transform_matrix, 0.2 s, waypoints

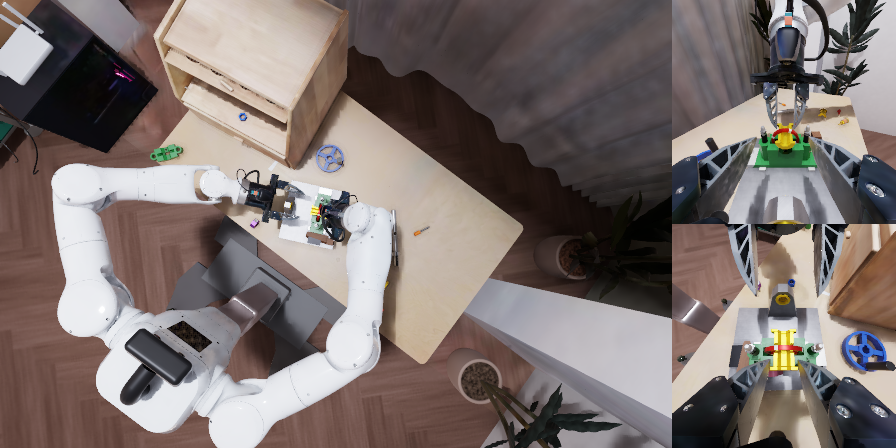R 486 -72 124, -19 47 -86, 92 38 0, 35. L 450 16 156, 36 -87 -34, -92 -39 0, 65. Camera 429 -148 1280, 4 3 -100, 58 -81 0
right matrix: -0.330 0.925 -0.190 0.486 0.798 0.381 0.468 -0.072 0.505 0.003 -0.863 0.124; gripper: 0.035
left matrix: 0.133 -0.922 0.364 0.450 -0.313 -0.388 -0.867 0.016 0.940 0.002 -0.341 0.156; gripper: 0.065

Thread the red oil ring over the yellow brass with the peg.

right matrix: -0.334 0.923 -0.189 0.486 0.800 0.384 0.461 -0.072 0.499 0.003 -0.867 0.115; gripper: 0.000
left matrix: 0.133 -0.922 0.364 0.450 -0.314 -0.387 -0.867 0.016 0.940 0.001 -0.341 0.156
